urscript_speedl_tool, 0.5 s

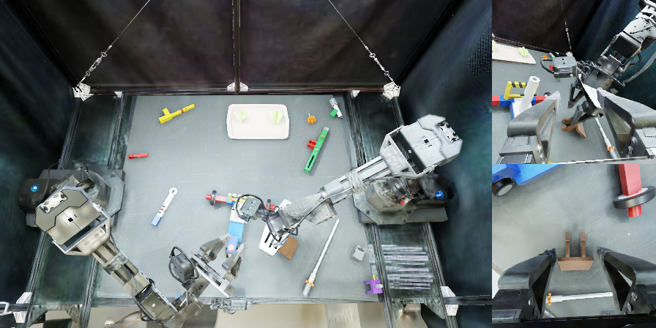R 101 911 187, -6 100 4, 51 0 86, 49. L -15 783 142, 62 -1 78, 67 -50 -54, 49. Camera 974, 1 91 42, 100 -2 0

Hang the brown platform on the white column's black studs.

speedl(in_tool([0.000, 0.000, 0.000, 0.00, 0.00, 0.00]), a=5) # right
rq_move(49) # right
speedl(in_tool([-0.013, 0.012, 0.006, -0.01, 0.00, -0.01]), a=5) # left
rq_move(49) # left
